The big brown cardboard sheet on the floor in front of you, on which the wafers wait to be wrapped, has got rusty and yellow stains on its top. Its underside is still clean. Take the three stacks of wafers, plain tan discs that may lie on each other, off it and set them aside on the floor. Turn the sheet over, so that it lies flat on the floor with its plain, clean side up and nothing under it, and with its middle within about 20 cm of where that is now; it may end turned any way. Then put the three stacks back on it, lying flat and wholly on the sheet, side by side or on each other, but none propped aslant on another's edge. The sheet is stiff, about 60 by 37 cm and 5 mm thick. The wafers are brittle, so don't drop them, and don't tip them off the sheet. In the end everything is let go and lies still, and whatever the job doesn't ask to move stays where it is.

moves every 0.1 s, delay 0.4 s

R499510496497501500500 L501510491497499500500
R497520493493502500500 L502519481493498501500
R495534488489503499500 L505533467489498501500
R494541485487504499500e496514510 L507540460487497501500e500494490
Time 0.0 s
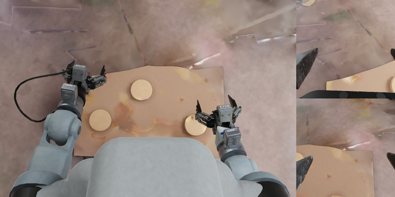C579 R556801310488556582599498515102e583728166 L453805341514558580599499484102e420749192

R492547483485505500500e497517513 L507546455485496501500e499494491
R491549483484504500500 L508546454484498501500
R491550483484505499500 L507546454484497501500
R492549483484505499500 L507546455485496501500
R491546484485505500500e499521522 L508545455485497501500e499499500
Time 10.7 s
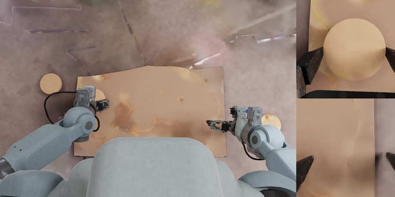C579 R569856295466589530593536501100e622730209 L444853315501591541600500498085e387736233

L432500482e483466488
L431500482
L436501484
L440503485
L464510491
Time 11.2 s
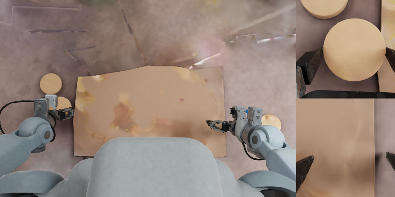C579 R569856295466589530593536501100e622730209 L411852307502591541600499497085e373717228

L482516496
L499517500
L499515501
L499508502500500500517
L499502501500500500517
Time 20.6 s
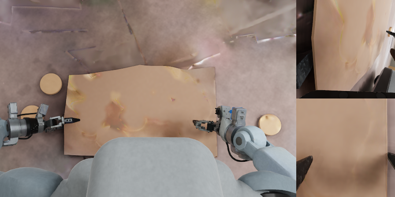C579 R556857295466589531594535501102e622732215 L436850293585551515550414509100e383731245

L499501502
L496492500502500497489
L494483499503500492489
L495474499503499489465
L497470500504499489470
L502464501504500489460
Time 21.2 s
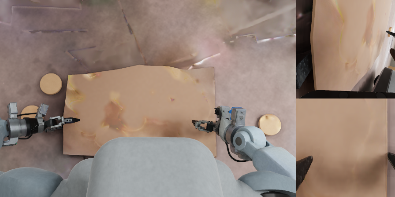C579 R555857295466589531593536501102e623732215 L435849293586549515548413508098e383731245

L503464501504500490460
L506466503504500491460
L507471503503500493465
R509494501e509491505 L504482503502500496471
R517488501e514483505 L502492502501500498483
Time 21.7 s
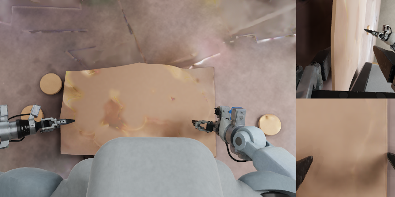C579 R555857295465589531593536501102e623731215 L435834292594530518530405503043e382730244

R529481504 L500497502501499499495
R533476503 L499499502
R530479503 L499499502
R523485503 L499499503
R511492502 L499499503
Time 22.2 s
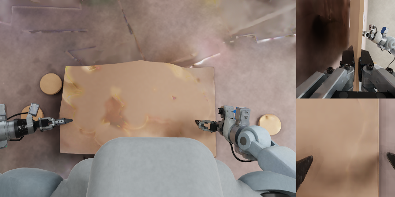C579 R561852295465588531593537501102e627727216 L437826292595524518524403501005e380727243

R506498502 L499499502
hold
R502500501
R502500501
R502500500
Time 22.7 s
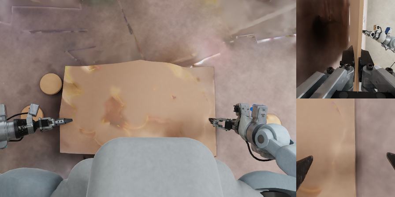C579 R569846296465588531593536501102e633717217 L436826293595524519524403501005e380727243

R502500500
R502500501
R502500501
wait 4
R514501500499500497500
R528503499498500494500
R546505498497500491500 L504486504500497499496
R556507496497501489500 L508472508501493499496
R563507496497501487500 L515454512507491499496
R563508494496501487500 L523443513513490500496
R562507495496501487500 L524442513519492503496
R560507496496500488500 L524447509523495505496
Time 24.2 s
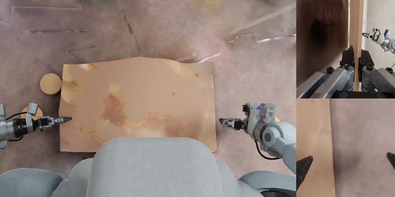C579 R587848295477593528597524500102e635713218 L436821295594524525524403501005e376721240

R546505498497500491500 L521455508523496507496
R534504498498501493500 L518461508522497509496
R516503497499500497500 L515467508522498511496
R505501498 L514470508523499512496
L512474507522500512496
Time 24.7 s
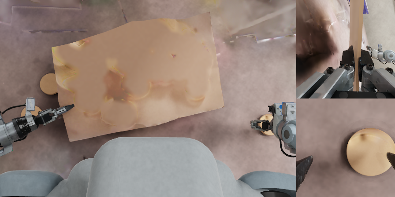C579 R617851293497597522600503498102e638708221 L444796303587519546535411471005e367701233

L511477507521501513496
R499501499 L509481507521501514496
R499501499 L509482508522501513496
Re502496506 L508485507522502514496
Re502496506 L507487507521503515496
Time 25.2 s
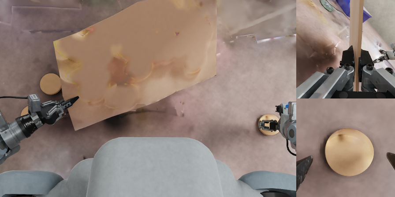C579 R621851293500598522600500498102e638707221 L449783307582517555553441439005e364690233

L504489508521503514496
L504491508523503516496e504514466
L500493509524503517496e506515468
L499494510522503515496
L500497509521505514496
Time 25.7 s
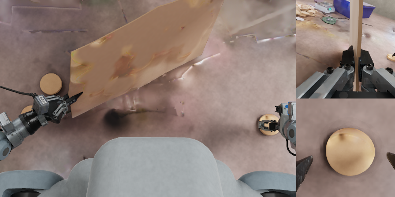C579 R621851293500598521600501498102e638707222 L454777309581516556558482420005e364688229

L501498508521505513496
L499501509521506513496e515532470
L498502509521506513496e523543461
Re502496505 L497504511520505515496
Re502496506 L496499512512502508496
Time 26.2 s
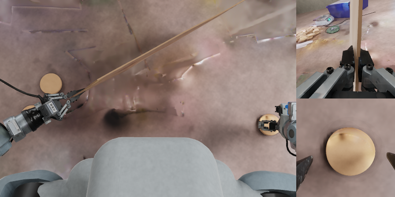C579 R620852292500598521600501498102e638706223 L456777310583518553546533417005e368697216

L496494509504499501496e511515489
L498496504e509512489
L498496504
L498496503
L499497503
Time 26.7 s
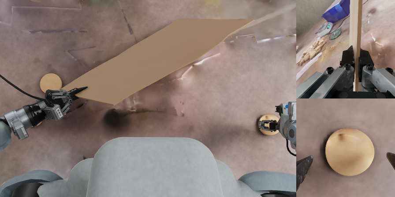C579 R621851292500598521600501498102e639706224 L456780312584521549530558424005e374709205

L500498501
hold
hold
hold
hold
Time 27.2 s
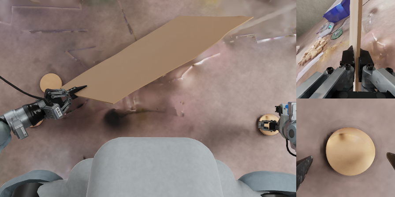C579 R621852292500598521600501498102e639706224 L456780313584520550531559425005e376712203

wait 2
L503500500505501504496
L506501501510501508496
L509500502512500509496
L510499503514500510496
L507502503514504510496e506508498
L504506503514506510496e492498512
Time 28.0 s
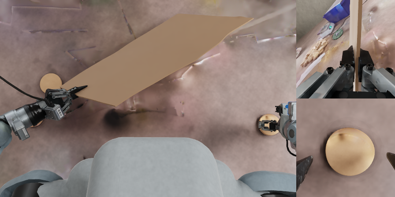C579 R621851292500598521600501498102e639705224 L456780313583521551527564428005e377714201

L502513502513508511496
L501518500511510510496
L498520501511511508496e478488539
L496522501511512508496
L495527499510513508496
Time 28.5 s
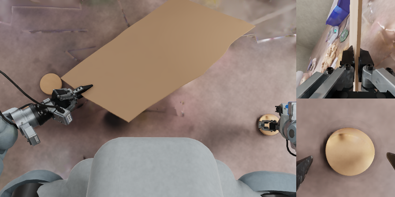C579 R621851292500598521600501498102e639705224 L460782313583523551509585447005e381718200

L494527500510513507496
L492529502510514506496
L491531502510514506496
L488533503508515505496
L489534503506515504496e506513547
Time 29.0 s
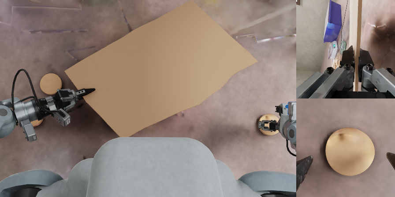C579 R621851292500598521600501498102e639705224 L460793313590526535484594470005e374717219

L488539503505516504496
L487541503503516504496
L485542505501509507514e514512539
L482543505502504511514
L483545499501503514526
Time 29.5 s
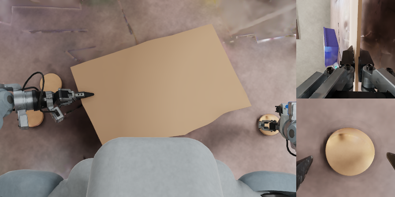C579 R621851292500598521600501498102e639705224 L457809311595528510473596491005e377723239

L487546498501501515519
L491545499501501515525
L493545498501501514517e504501511
L496539499501501512520e504500512
L496538495501502512513
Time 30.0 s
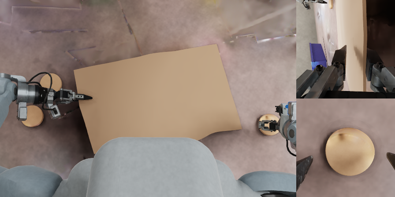C579 R621851292500598521600501498102e639705224 L451830312589545501455589497030e383729252

L496530498501501509514
L494525498500500508509
L481516498500500505505
L472506498e497493510
L465505499e496490511
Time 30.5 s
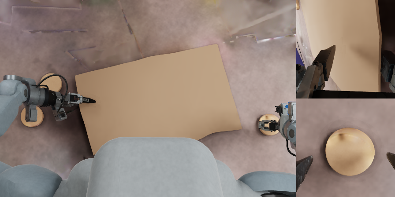C579 R621851292500598521600501498102e639705224 L450849311579562501438579499058e385731255

L466505499501501503500
L479504499
L489504500
L495503499
L495503499
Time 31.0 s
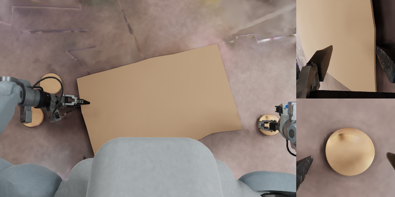C579 R621851292500598521600501498102e639705224 L441852311577564501436577499063e386730258

L496503499
L496503499
L496502500
L497501500
hold
hold
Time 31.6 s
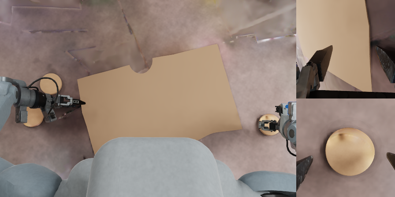C579 R621851292500598521600501498102e639705224 L438853311576565501435576500063e386730258

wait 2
L494492504501499505515
L488484508502499510515
L484479515504499515524
L484481519505499519517
L483488520505500520513e485474496
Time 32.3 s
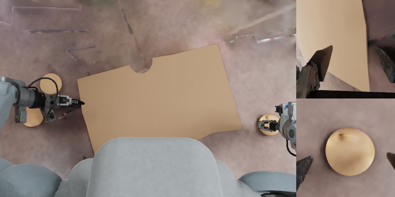C579 R621851292500598521600501498102e639705224 L435853311573568502432573500068e384727257

L481497521505500521506e492482503
L477503521505500522505
L476503521505500522500
L477502521505499521505
L480502523506499520500
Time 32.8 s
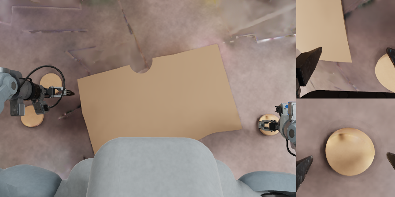C579 R621851292500598521600501498102e639705224 L421848321542590510409542502094e375716253

L487502518504499515500
L492501513503500510500e504501512
L496500508502500505500e501497509
hold
L503500500
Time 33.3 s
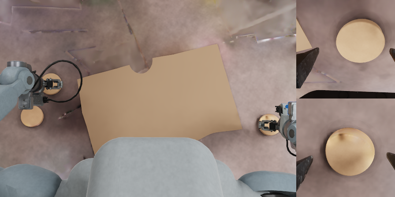C579 R621851292500598521600501498102e639705224 L408851330507598519400507503099e375716255

L503500501
L502500501
hold
hold
hold
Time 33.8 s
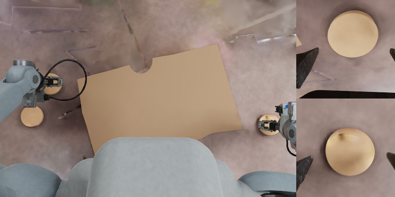C579 R621851292500598521600501498102e639706224 L406851333500598521400500502100e377716257

R500510498 L500511500
R501520497499501499500 L499522499
R499522496499501500494 L497524497
R500519499500500500494 L495521496
R501511500500500500475 L496512498500499500475
R499504499500501501478 L497505497500500500475
R499501500500500500485 L497502498499500501482e500497504
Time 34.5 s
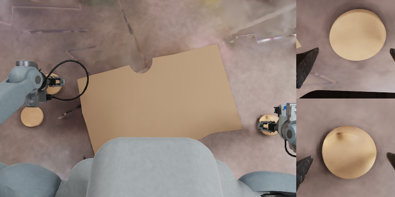C579 R621857292500598521600500498100e637710224 L407857333501598521400501503100e379719259

R499501500500500500491 L498502498499500501491e500497505
R499501500500500500491 L498502498500500500491
R499501500500500500491 L498502498500500500491
L498502498
L498502498
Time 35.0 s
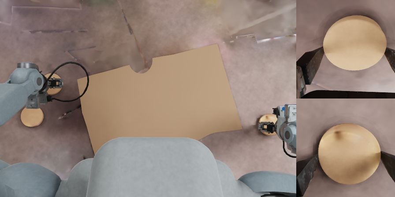C579 R621860292501598521600500498085e636713224 L406859333501598521400501503085e380720260

L498502498
L498502498
R499488500 L498490498
R498476500 L498478498
R478479508 L519479497
R455490514 L541485496
R434496518 L562494490
R434497521 L564498487
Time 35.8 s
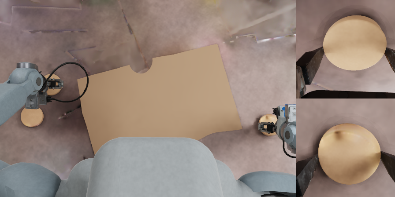C579 R621855291501598521600500497085e636713224 L405856332501598520400500502085e380720260

R433498521 L567499487
R433498520 L565499487
R435498520e479532518 L563499488
R437498520e479529523 L560499487
R455503516 L543505491
